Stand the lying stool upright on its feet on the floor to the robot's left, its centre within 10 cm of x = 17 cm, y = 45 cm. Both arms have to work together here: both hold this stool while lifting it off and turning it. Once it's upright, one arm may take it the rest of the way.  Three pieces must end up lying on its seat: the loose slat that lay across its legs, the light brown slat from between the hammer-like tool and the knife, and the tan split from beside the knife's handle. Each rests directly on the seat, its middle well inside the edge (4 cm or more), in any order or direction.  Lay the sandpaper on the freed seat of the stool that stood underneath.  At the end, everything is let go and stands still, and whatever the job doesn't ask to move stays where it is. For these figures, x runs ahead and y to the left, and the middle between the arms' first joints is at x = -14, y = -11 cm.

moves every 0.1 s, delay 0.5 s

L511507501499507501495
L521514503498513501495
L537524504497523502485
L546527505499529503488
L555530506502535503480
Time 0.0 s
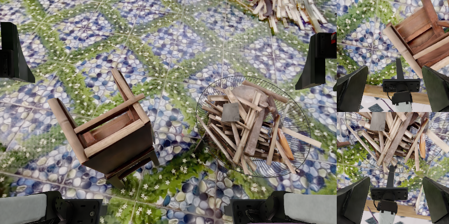C562 R591584315499590543600502499087 L413579312500587550600500501087

L559530507505538502487
L562531509508539501480
L563531510510539501488
L562529510511537500490
L560525511513535499500
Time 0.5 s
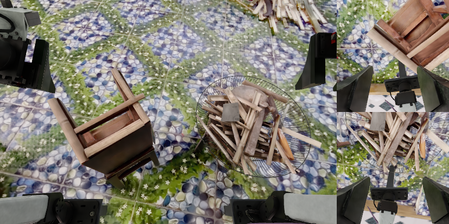C562 R591584315499590543600502499087 L427591313510591540596501474066

L551518511513530498500
L544515510512526498500
L529506509509517497500
L518501507506510497500
L509498506504506497500
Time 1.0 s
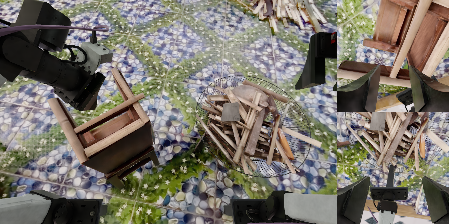C562 R591584315499590543600502499087 L451608314524591533572506431045

L507499502502504497500
L506500500501504498500
L505501499500503498500
L504500499500503498500
L503500499
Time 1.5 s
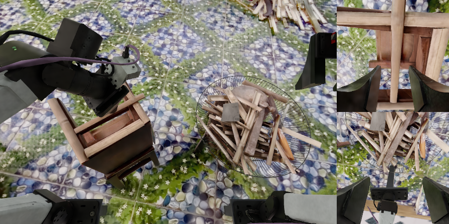C562 R591584315499590543600502499087 L460612316531588537558513419045

L502500499
hold
hold
hold
hold
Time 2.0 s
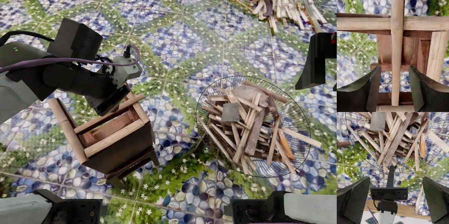C562 R591584315499590543600502499087 L462612317534587536555513418045

L499507501498499501500
L498514502497499502500
L498518503496499502500
L498520503496499503500
L499518503496499503500
L499516503497500502500
L498514503497499502500
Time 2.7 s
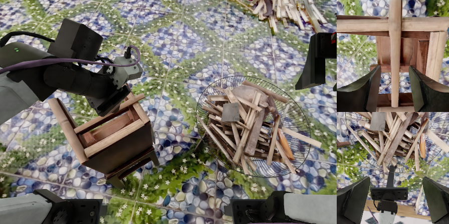C562 R591584315499590543600502499087 L462613316534587536555512417045

L498512503498499502500
L499512502497499502500
L498513502497499502500
L498512502497499503500
L498510501497499502500
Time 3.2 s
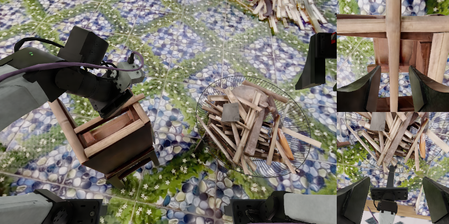C562 R591584315499590543600502499087 L462618317533589532554510417045

L498507501
L497506501
L497506501
L498506501
L498505501
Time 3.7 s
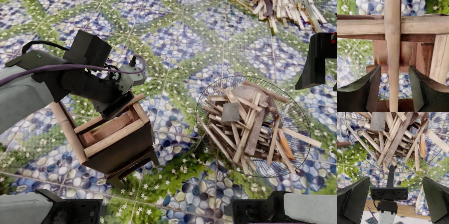C562 R591584315499590543600502499087 L462621317532590531554509417045

L498504500
L498501500500500501460
L499500500500500501460
L499500500500500501474
L499500500500500501484
L499500500500500501484
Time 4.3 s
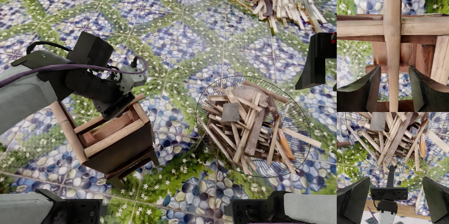C562 R591584315499590543600502499087 L462622317531590529554508416045

L499500500500500501484
hold
hold
hold
hold
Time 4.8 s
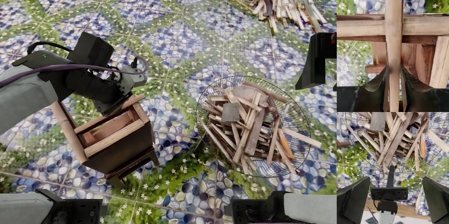C562 R591584315499590543600502499087 L462622317531590529554508416017

R497502500500498501500 L496493499
R495504501500496502500 L494487499
R490507501499494503500 L492477497
R486507503500491505500 L489468496
R482509504501489506500 L474465499501493499490
R478510505502486507500 L460466500500487499490
R474512506502484508500 L442469503501479499490
R471510506503483509500 L433468505502475499490
R469510506504482510500 L424472506504471499490
R468511505504482511500 L418476506504467499490
R467511505505481512500 L414485504504465499490
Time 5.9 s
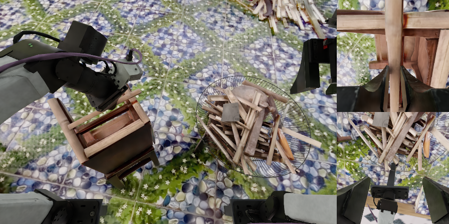C562 R588589314492592538600506505087 L456616319528591531559509420017

R466511505506481513500 L413490503505464499490
R464511505506480513500 L415500502504465499490
R463511504507480514500 L416510503504466499490
R462510504507480514500 L421526501502468498490
R461511504507480515500 L424539497500469497490
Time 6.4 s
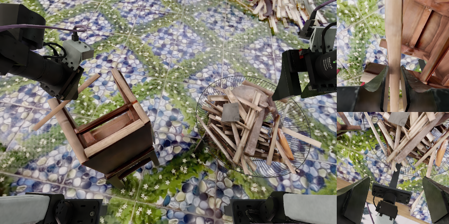C562 R579597315476591533596517523087 L423611323513591540586510449017

R461511505507480515500 L431550489498471496490
R460513505507480516500 L434555486498472495490
R460515505507480516500 L440560482498473495490
R460517504506480516500 L443563480499474495490
R460518505506480517500 L449567477499474496490
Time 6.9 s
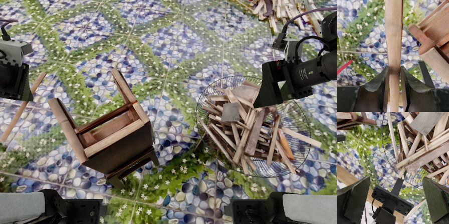C562 R568605316457586526586530542087 L389618320495591541599508492017

R460518505506481517500 L452569475500474497490
R460518504506481517500 L456570473500473498490
R459517503506481518500 L457571472501472499490
R460517503507481518500 L459572471501472500490
R460517502507482518500 L460573469502471501490
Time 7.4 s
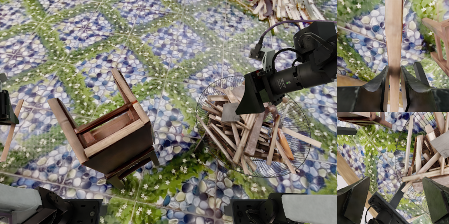C562 R556614316439577519569539561087 L365644309491595529596500527017

R460517501507482518500 L463575468502471503490
R460516501507482519500 L465575466502470504490
R460516501508482519500 L466575466503470506490
R461516500508483519500 L467575466503470508490
R461515498508483519500 L468573467504471510490
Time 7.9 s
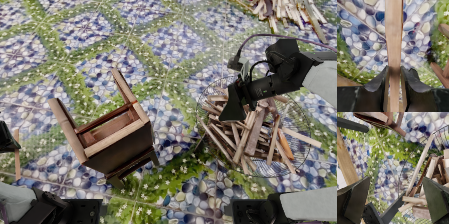C562 R544624317425566508548546575087 L351675295490597521582496557017

R461514498508483520500 L467571468504471511490
R462514498509484520500 L465565472504473513490
R462514497509484520500 L461560476505474515490
R463513496509484519500 L463551481505478516490
R463512497509484519500 L467546485504481514490
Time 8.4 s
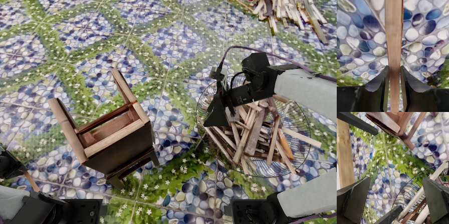C562 R531633317415553496525546585087 L344709278484598514557498582017

R464511496509485519500 L474537492503487511490
R465510496509485519500 L478529498503491509490
R465509497510486519500 L483520501503494507490
R466509497510486519500 L486515501502495505490
R466506498511486519500 L489509501502496504490
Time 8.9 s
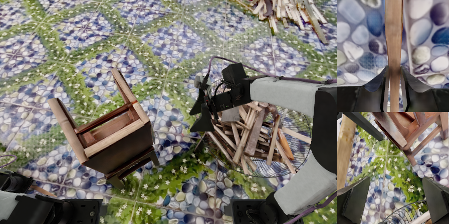C562 R519642316409539484501540592087 L339736266472596509531500595017

R466505499512486519500 L490504500501496503490
R466502501513487518500 L492501500501497503524
R466500502513487518500 L492501499501497502524
R468499502512488517500 L493501500501497502520
R469498502512488516500 L494501499501497502500
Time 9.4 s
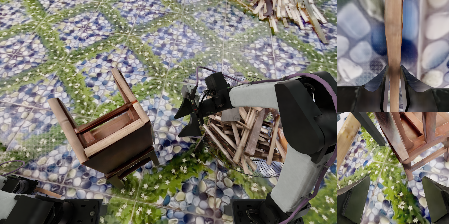C562 R508651314408527473482530594087 L335745265466594509527500596017

R470497501512489514500 L496495499501497501500
R471496501511489513500 L498490498
R479495500508492511500 L500481499
R487494499504494508500 L500472499
R493494498501496506500 L501457505504500499500
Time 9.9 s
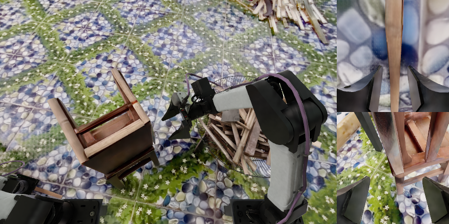C562 R497656314408519464466513593087 L334745266465593509526500597040

R495495497499496505500 L496444512508500500500
R495495497499496505500 L503433520514501497506
R495496496499496505500 L515430527518502493506
R496496496499497504500 L530427533523503489512
R497498496499498502500 L542426536526504486508
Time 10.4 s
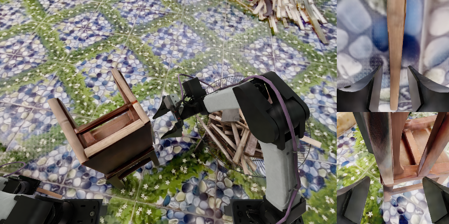C562 R491656316410517461460500592087 L338743264468594508524500597040

R498498498 L550423539529504484512
L554420542532504483508
L557417544534505483512
L560415544535505482508
L564415544535506482512
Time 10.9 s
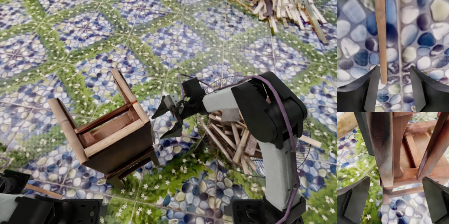C562 R490655315410513458458498591087 L342718271470592524525483595053

L567414544536508481508
L569414543536510481512
L571413543536512481508
L573413541536516481510
L574413538535518481506
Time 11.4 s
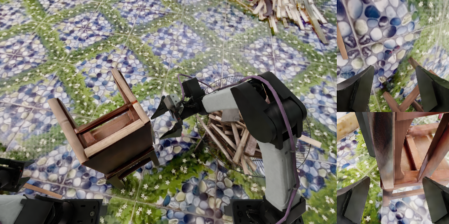C562 R490654314410512458457498590087 L358689284483581556523448582070

L572415533533522481500
L573418528531524482500
L569424523527526484500
L567430517524527486500
L559441512520525490500
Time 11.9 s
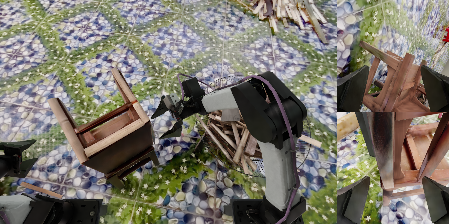C562 R490654314410512458457499590087 L377660298500555583523419554087

L553449508517524492500
L539464502512517494500
L526475498508512495500
L516482496506507496500
L514484496505506496500
